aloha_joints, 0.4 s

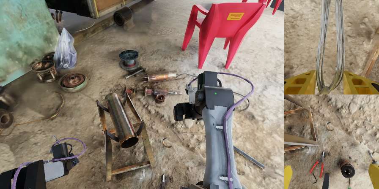R joints -14 78 97 -84 -6 -11, 275 -280 614, 45 -1 -89, -2 -100 0, 93. L joints 16 84 18 8 -10 -18, 256 333 295, 46 31 -83, 59 -80 3, 29. Camera -91 -66 1124, 70 -3 -71, -7 -100 -3
[0.282, 1.462, 0.315, 0.147, -0.171, -0.314, 0.32, -0.236, 1.361, 1.701, -1.459, -0.099, -0.193, 1.00]

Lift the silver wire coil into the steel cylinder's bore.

[0.314, 1.231, 0.471, -0.317, -0.052, -0.196, 0.00, -0.236, 1.361, 1.701, -1.459, -0.099, -0.193, 1.00]
